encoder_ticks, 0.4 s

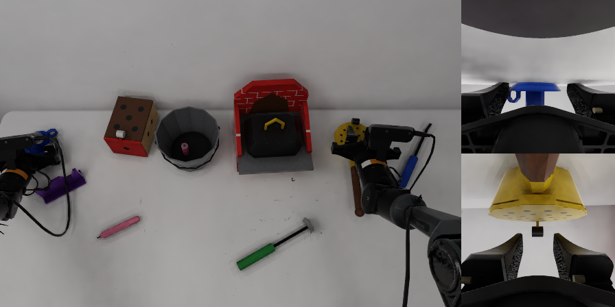R joints 3 124 -61 13 -35 -7, 541 -304 71, 90 -9 -43, 10 100 0, 35. L joints 28 140 -76 33 -33 -22, 542 491 10, 86 11 -49, -14 99 -2, 88. Camera 143 -3 776, 44 0 -90, 0 -100 0
2079,3464,1352,2193,1651,1973,35,2365,3644,1180,2426,1678,1796,88

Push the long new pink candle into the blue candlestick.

2079,3464,1352,2193,1651,1973,36,2374,3557,1262,2444,1686,1775,84
